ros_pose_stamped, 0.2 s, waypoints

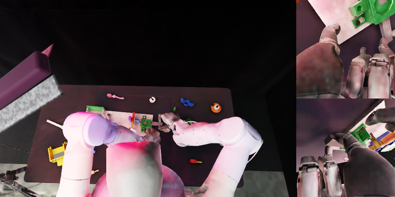R 427 -112 36, 4 35 -93, -99 14 0, 17, tips -49 -76 197, -46 -101 197, -28 -74 101, -8 -76 93, 11 -84 84. L 353 -45 51, 55 14 -82, 22 -98 -2, 67, tips -56 58 198, -56 137 198, -28 79 96, -7 80 91, 12 87 82. Camera 74 -35 1201, 41 -1 -91, -3 -100 0
right_pose: {position: {x: 0.4270, y: -0.1115, z: 0.0356}, orientation: {x: -0.645, y: 0.742, z: 0.121, w: 0.135}}
right_gripper: {position: 0.0174}
right_thumb: {thumb_x: -0.0487, thumb_y: -0.0757, thumb_z: 0.1971}
right_index: {index_x: -0.0456, index_y: -0.1008, index_z: 0.1969}
right_middle: {middle_x: -0.0282, middle_y: -0.0745, middle_z: 0.1009}
right_ring: {ring_x: -0.0084, ring_y: -0.0760, ring_z: 0.0927}
right_little: {little_x: 0.0112, little_y: -0.0840, little_z: 0.0838}
left_pose: {position: {x: 0.3527, y: -0.0451, z: 0.0512}, orientation: {x: -0.949, y: -0.100, z: -0.296, w: 0.043}}
left_gripper: {position: 0.0666}
left_thumb: {thumb_x: -0.0564, thumb_y: 0.0575, thumb_z: 0.1976}
left_index: {index_x: -0.0556, index_y: 0.1370, index_z: 0.1977}
left_middle: {middle_x: -0.0277, middle_y: 0.0788, middle_z: 0.0963}
left_ring: {ring_x: -0.0069, ring_y: 0.0803, ring_z: 0.0908}
left_little: {little_x: 0.0124, little_y: 0.0867, little_z: 0.0821}

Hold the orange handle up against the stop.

right_pose: {position: {x: 0.4275, y: -0.1082, z: 0.0365}, orientation: {x: -0.644, y: 0.743, z: 0.121, w: 0.135}}
right_gripper: {position: 0.0000}
right_thumb: {thumb_x: -0.0488, thumb_y: -0.0755, thumb_z: 0.1972}
right_ring: {ring_x: -0.0084, ring_y: -0.0759, ring_z: 0.0928}
left_pose: {position: {x: 0.3525, y: -0.0452, z: 0.0512}, orientation: {x: -0.949, y: -0.100, z: -0.296, w: 0.043}}
left_gripper: {position: 0.0679}
left_thumb: {thumb_x: -0.0563, thumb_y: 0.0578, thumb_z: 0.1977}
left_index: {index_x: -0.0553, index_y: 0.1363, index_z: 0.1977}
